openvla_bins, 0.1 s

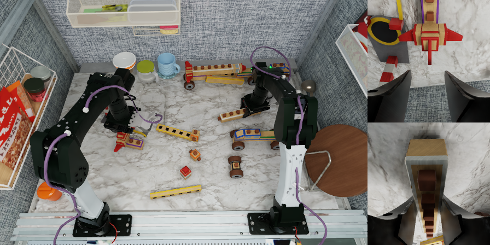R 277 -45 1013, 4 47 88, 24 85 -47, 32. L -246 11 840, 1 52 86, -24 83 -50, 49. Camera 859, -2 -54 -84

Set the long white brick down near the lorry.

128 128 128 128 128 128 0 128 128 128 128 128 128 148
